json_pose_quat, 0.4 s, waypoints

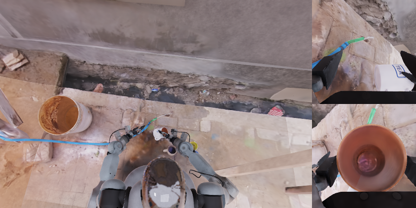R 439 -14 184, 54 59 -60, -7 -68 -73, 84. L 475 162 211, 68 -59 -44, -7 -65 76, 92. Camera 75 22 1609, 40 1 -92, 3 -100 0
{"right": {"position": [0.439, -0.014, 0.184], "rotation": [0.373, -0.883, 0.143, -0.248], "gripper": 0.084}, "left": {"position": [0.475, 0.162, 0.211], "rotation": [0.401, 0.839, 0.123, 0.345], "gripper": 0.092}}

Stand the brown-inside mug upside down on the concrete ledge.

{"right": {"position": [0.448, 0.003, 0.213], "rotation": [0.491, -0.817, 0.190, -0.235], "gripper": 0.043}, "left": {"position": [0.454, 0.145, 0.227], "rotation": [0.503, 0.793, 0.175, 0.296]}}
